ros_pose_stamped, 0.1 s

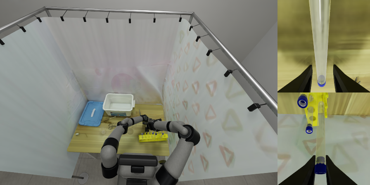R 327 -205 254, 10 -46 -88, 99 10 6, 15. L 483 -86 17, 28 1 -96, 0 100 1, 32. Camera -88 6 1235, 64 1 -77, 5 -100 2
right_pose: {position: {x: 0.3274, y: -0.2050, z: 0.2541}, orientation: {x: 0.655, y: 0.716, z: -0.141, w: 0.196}}
right_gripper: {position: 0.0150}
left_pose: {position: {x: 0.4825, y: -0.0859, z: 0.0169}, orientation: {x: 0.000, y: 0.990, z: 0.007, w: 0.139}}
left_gripper: {position: 0.0317}

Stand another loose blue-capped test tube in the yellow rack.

right_pose: {position: {x: 0.3182, y: -0.2005, z: 0.2644}, orientation: {x: 0.662, y: 0.708, z: -0.156, w: 0.193}}
right_gripper: {position: 0.0079}
left_pose: {position: {x: 0.4818, y: -0.0877, z: 0.0151}, orientation: {x: 0.003, y: 0.990, z: 0.003, w: 0.138}}
left_gripper: {position: 0.0316}
